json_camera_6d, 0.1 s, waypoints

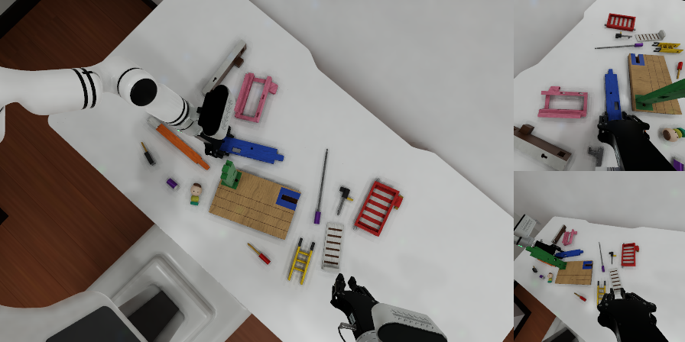R 174 216 658, -5 -38 92, 94 29 17, 21. L -76 -66 842, 38 22 90, -25 96 -13, 42. Camera 843, 0 -13 -99
{"right": {"position": [0.174, 0.216, 0.658], "rotation": [0.328, -0.879, -0.346, 0.943, 0.285, 0.170], "gripper": 0.021}, "left": {"position": [-0.076, -0.066, 0.842], "rotation": [0.893, 0.171, -0.416, -0.246, 0.960, -0.134], "gripper": 0.042}}

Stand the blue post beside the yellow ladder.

{"right": {"position": [0.174, 0.216, 0.658], "rotation": [0.335, -0.878, -0.342, 0.941, 0.294, 0.167], "gripper": 0.020}, "left": {"position": [-0.078, -0.068, 0.842], "rotation": [0.896, 0.183, -0.406, -0.255, 0.958, -0.132], "gripper": 0.041}}
